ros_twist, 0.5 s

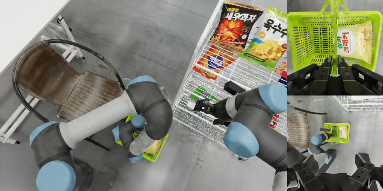R 443 -117 961, -4 32 -95, 2 -95 -32, 85. L 381 139 335, -1 -5 -100, -1 -100 5, 11. Camera 151 -5 1656, 34 18 -92, 47 -88 0

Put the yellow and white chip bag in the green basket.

right_twist: {linear: {x: 0.000, y: 0.000, z: -0.001}, angular: {x: 0.00, y: 0.00, z: 0.00}}
right_gripper: {position: 0.085}
left_twist: {linear: {x: 0.002, y: -0.001, z: -0.004}, angular: {x: 0.00, y: 0.00, z: 0.00}}
left_gripper: {position: 0.000}
